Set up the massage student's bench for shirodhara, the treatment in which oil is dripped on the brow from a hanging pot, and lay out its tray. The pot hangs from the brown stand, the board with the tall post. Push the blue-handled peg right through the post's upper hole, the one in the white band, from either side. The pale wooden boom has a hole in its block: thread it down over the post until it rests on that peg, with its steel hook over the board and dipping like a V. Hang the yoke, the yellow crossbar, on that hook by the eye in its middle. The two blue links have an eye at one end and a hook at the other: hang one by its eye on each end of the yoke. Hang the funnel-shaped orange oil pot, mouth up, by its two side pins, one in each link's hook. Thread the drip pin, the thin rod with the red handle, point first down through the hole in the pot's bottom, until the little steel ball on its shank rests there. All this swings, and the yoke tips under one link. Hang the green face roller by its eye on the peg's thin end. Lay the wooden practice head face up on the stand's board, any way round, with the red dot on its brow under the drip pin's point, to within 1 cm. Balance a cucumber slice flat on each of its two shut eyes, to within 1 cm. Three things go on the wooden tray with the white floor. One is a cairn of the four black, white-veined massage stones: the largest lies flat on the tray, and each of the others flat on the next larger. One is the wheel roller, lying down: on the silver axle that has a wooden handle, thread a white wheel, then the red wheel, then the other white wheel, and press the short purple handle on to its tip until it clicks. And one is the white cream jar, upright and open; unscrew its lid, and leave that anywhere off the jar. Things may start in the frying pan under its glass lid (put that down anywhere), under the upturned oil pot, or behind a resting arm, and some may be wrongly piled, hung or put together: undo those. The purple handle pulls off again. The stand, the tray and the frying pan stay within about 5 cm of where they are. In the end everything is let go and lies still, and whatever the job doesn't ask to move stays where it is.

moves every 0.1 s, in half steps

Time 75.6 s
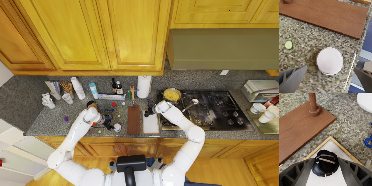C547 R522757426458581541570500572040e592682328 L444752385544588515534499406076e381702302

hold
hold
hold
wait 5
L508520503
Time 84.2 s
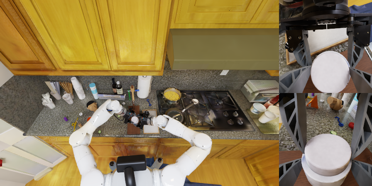C547 R490752398422552534523475594068e601689319 L492746396555583504470524408058e404695329

L499498498495464491490
L499498498495464491490
L499500498495464491490
L499500498495464491490
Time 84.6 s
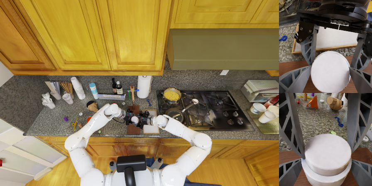C547 R490752398422552534523475594068e601689319 L492746396557580516497522402058e398699324

L499498498495462491490
L499498498495462491490
L498498496497464490490
L498500496497464490490
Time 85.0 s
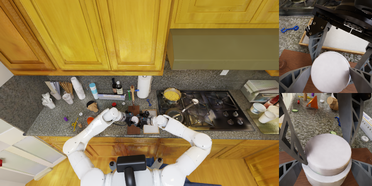C547 R490752398421552534523475594068e601689319 L492746396556577530526518405058e394704320

L499500498495464491490e492528484
L499500498495464491490e485480488
L496500497496464493490
L496500497497464495490
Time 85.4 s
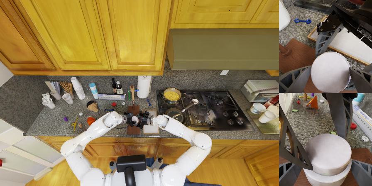C547 R490752398421552533523475594068e601689319 L491746396551575542552512415058e392704317

L498502496497464495490
L499500498496464493490
L500500500495464491490e506500508
L500500500495464491490e505482511
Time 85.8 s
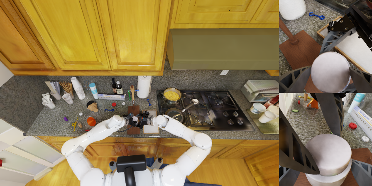C547 R490752398421552533523475594068e601689319 L491746396543574552573505432058e393704318

L500498500496464493490
L500500500496464493490
L500500500496464493490
L500500500498480496490
